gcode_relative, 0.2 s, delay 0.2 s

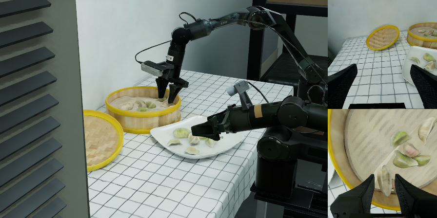R 440 -49 70, 15 17 -97, 95 -28 10, 38. L 174 297 161, 94 2 -33, -3 -99 -16, 99. Camera -156 1245 619, 39 -84 -38, -91 -42 0

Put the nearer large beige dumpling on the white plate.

T1 G91 G1 X0.9 Y0.4 Z-5.6 A0.0 B0.0 C0.0 S36.7
